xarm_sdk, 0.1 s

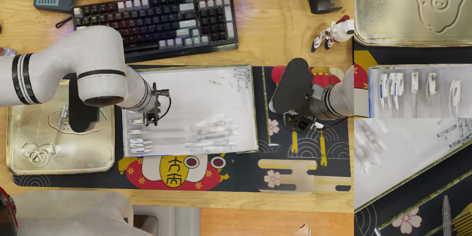R 228 -455 9, 1 0 -100, 90 -43 1, 17. L 239 -127 42, 1 -9 -100, 100 4 0, 8. Camera 149 -202 714, 10 4 -99, 0 -100 -4
right.set_servo_cartesian([227.8, -454.7, 8.6, 179.6, 0.1, 64.3])
right.set_gripper_position(229)
left.set_servo_cartesian([238.7, -127.4, 41.5, 179.9, 4.9, 92.3])
left.set_gripper_position(108)

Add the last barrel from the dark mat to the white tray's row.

right.set_servo_cartesian([225.7, -453.8, 4.8, 179.9, -0.2, 64.3])
right.set_gripper_position(0)
left.set_servo_cartesian([234.7, -128.6, 17.0, 180.1, 5.0, 92.2])
left.set_gripper_position(0)
